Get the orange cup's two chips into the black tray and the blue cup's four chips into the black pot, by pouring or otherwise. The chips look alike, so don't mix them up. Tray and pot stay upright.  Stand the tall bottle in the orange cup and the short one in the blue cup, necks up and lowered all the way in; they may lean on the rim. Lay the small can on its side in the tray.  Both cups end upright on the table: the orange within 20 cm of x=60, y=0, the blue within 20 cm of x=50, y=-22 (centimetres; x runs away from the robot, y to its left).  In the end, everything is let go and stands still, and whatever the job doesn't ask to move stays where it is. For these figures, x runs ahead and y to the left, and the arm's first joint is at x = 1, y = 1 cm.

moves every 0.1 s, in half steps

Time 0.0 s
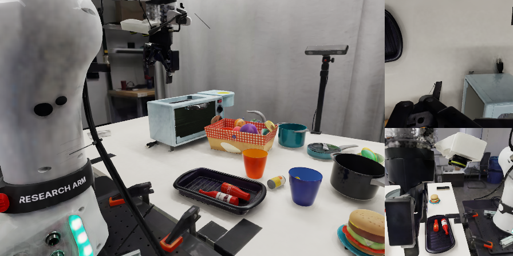C516 R470518444487597520430477567088e433410330

R521518494501510493500
R543536489501518483500
R565554481502528476500
R574566474502532470500
R566558474501530474500
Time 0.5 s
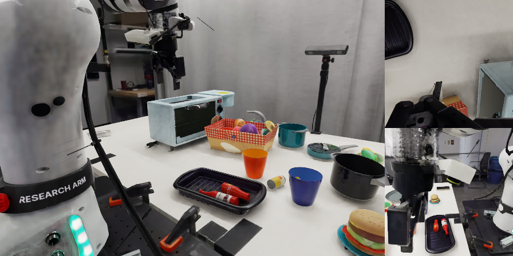C516 R478524442500597522436483575088e432410332

R566558474500530472500
R570558475502532470500
R563550477502528473500
R565554476502530476500
R569556477503532474500
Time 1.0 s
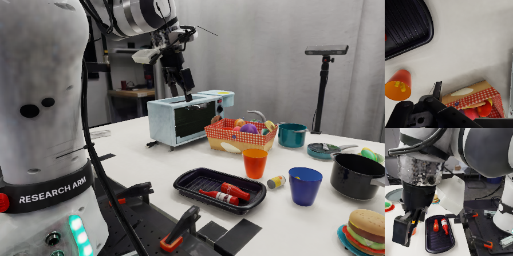C516 R490534439520596521449492586088e433410338

R562552479502528476500
R562556479503528474500
R564558480505530475500
R557552482505528478500
R559554482507528480500
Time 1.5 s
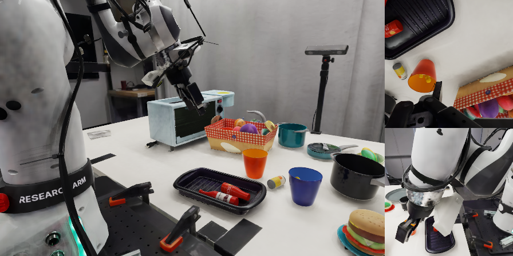C516 R502545434540590515464500593088e437411349

R560552488507528480500
R551536498508524484500e594506521
R547528503507522488500e611508502
R557532503507526482500
R565544500505530478500
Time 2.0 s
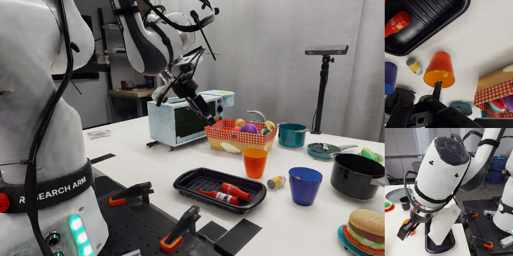C516 R512551430554584510478503597088e451413352

R557548501505528481500e673538483
R558558502507528482500e675554490
R560562500508530481500
R557558501508528484500
R550558503507524485500
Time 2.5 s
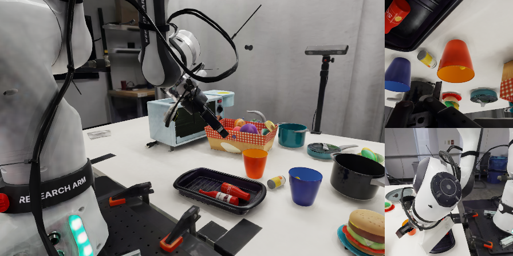C516 R523560427566575501496503600088e476420352

R544552503506520487500
R540544502505516488500
R536534501503512490500
R531526500503510490500
R526518501502508491500
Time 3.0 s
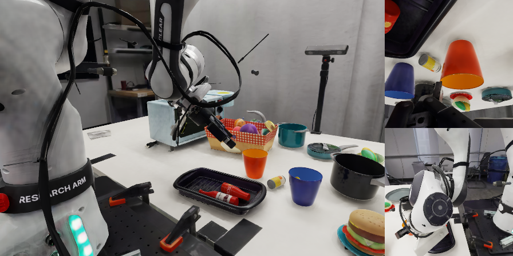C516 R529567426570571496505501600088e488428354

R520514501502506491500
R519512503501504493500
R520512501501504493500
R521514500501504493500
R520514498501504493500
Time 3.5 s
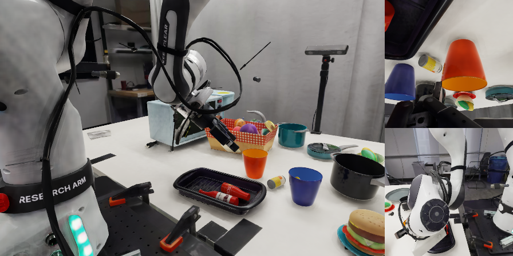C516 R532570426572569494508500600088e491431356

R516510500
R510506501
R509502502
R506498502
R507498501
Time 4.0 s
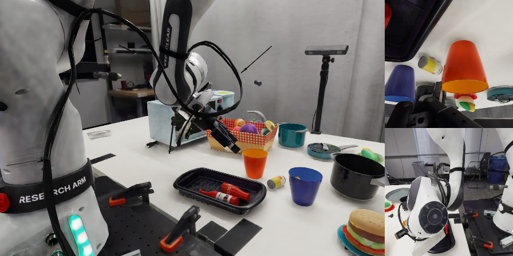C516 R533571426572569493509500600088e492432356

R507498501
R506498500
hold
hold
hold
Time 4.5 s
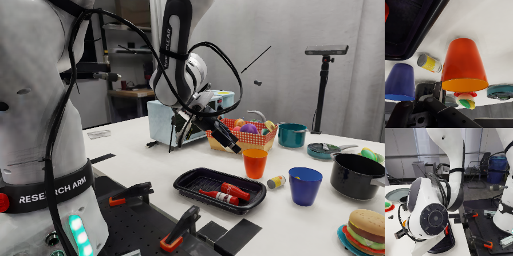C516 R534571426573568493509500600088e492433357

hold
R508516494
R517532489
R527550483
R531564482
R534560484
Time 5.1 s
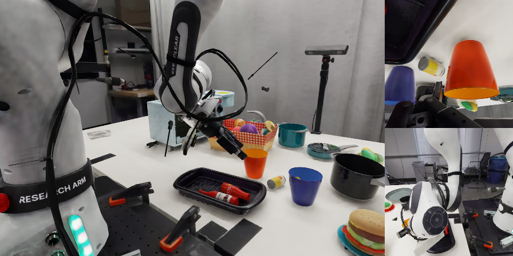C516 R538576423574567494509500600088e495436357

R535552490
R535538495
R536526501
R527516502
R519512503e523518482
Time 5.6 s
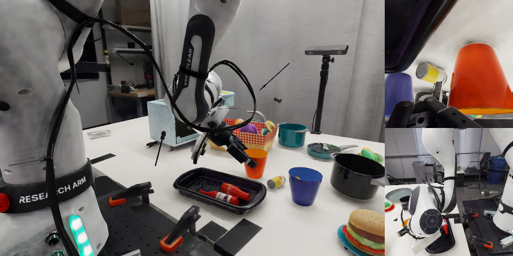C516 R545582422575566493510499600088e500441357

R509510502e520516480
R506508500
R501506498499498504460
R500504497499498504460
R498502499499498504460
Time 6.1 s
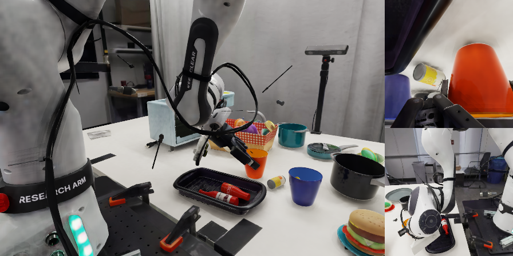C516 R546583422575566494510499600074e502442356

R498500499498498506460
R497502497498498506460
R497502497497498503460
R497502497499498502460
R496502499
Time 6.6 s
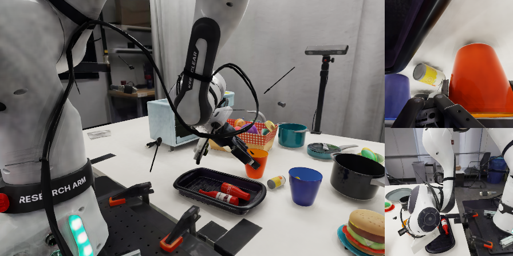C516 R546583422573568494509500600073e503443354

R496502499
R496502499
R496502499
R491486495500500503490
R488470493
R486452491501500511490
R489434488502502520490
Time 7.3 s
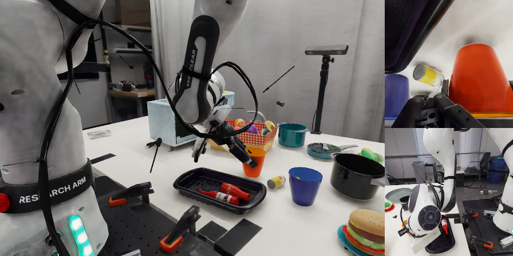C516 R544581423571570495508500600073e502442352

R496420486502502528490
R499414486503502531490
R502424486501502527490
R499438486502502520490
R495458491501502511490
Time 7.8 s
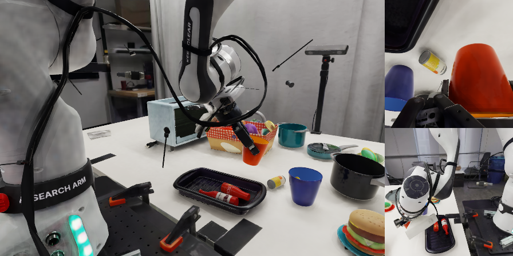C516 R545571422558582496508500600073e497433344

R494472492500502506490
R492480494
R494482495
R498482496
R498480496
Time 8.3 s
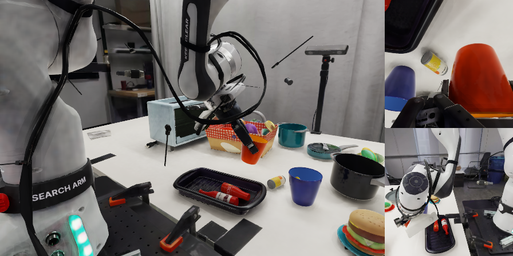C516 R544570422556583496508500600073e495432344

R501482496
R501484496
R501492496
hold
hold
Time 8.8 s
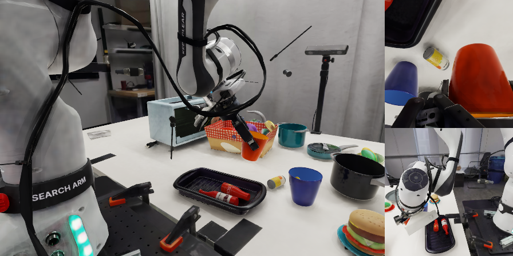C516 R544567421557582495509500600073e492429344

R500506500
R500506503
R502506501
R502504501
R500504503
R500504503
R502504504
R502504504
R470502501501500508490
R439500498501500514490
R436498496501498514490
R424488488501498514490
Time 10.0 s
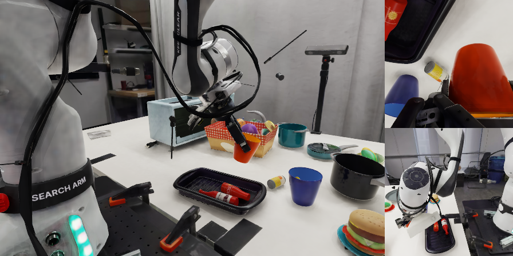C516 R536569422550586496509499600073e491428344

R420480480500498516490
R411476475499498517490
R435476474497498510490
R434476473498498509490e428452502
R427476472498498512490e417450506
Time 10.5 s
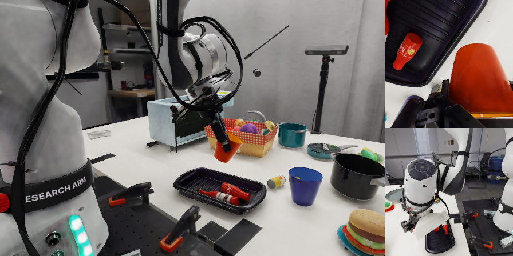C516 R522568421539592498510498600073e485424342

R414474472498498514490
R439474473496498507490
R438476471496498507490
R431480471497498510490
R418482470498498514490
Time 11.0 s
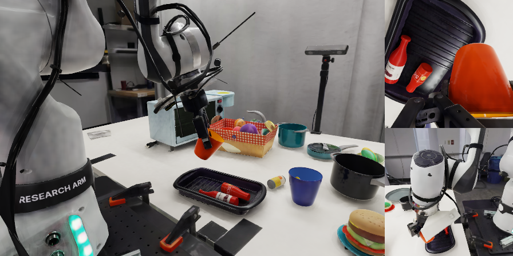C516 R506565420527596500510498599073e474418342

R442486472496496507490
R440494468496496507490e429474503
R433500470497496510490e466486482
R417500475498498514490
R437500481500498513490
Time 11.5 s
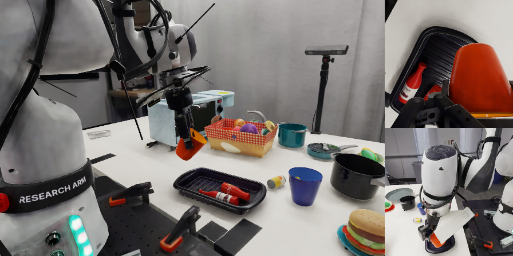C516 R493564415520598499509499600073e466414341

R432508488501498517490
R424514491502500523490
R417518493504498524490
R426526498504498532490
R439534498505498538490
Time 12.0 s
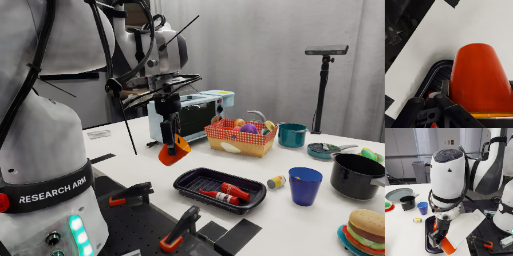C516 R481568413507600499510500599073e471416337

R467530501506498546490
R486524504508496553490e642580421
R499516510508496559490
R501514511509496565490
R497512516509496567490
